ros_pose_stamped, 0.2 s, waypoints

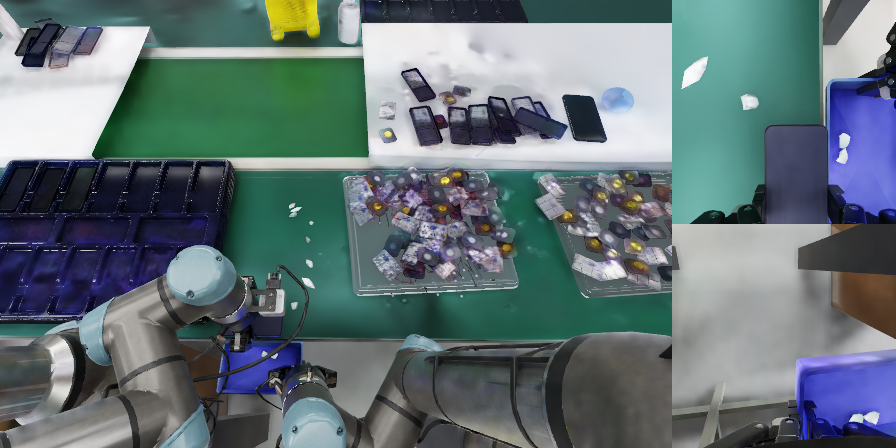R 145 73 -14, 34 16 -93, 0 99 17, 7. L 227 173 29, 0 0 -100, -100 1 0, 52. Camera 79 1 763, 46 0 -89, 0 -100 0
right_pose: {position: {x: 0.1449, y: 0.0732, z: -0.0142}, orientation: {x: 0.017, y: 0.981, z: 0.083, w: 0.173}}
right_gripper: {position: 0.0066}
left_pose: {position: {x: 0.2272, y: 0.1726, z: 0.0291}, orientation: {x: 0.705, y: -0.709, z: 0.001, w: 0.002}}
left_gripper: {position: 0.0519}

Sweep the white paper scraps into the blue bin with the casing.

right_pose: {position: {x: 0.1450, y: 0.0414, z: -0.0142}, orientation: {x: 0.017, y: 0.981, z: 0.084, w: 0.172}}
right_gripper: {position: 0.0000}
left_pose: {position: {x: 0.3163, y: 0.1498, z: 0.0421}, orientation: {x: 0.705, y: -0.709, z: -0.001, w: 0.002}}
left_gripper: {position: 0.0384}
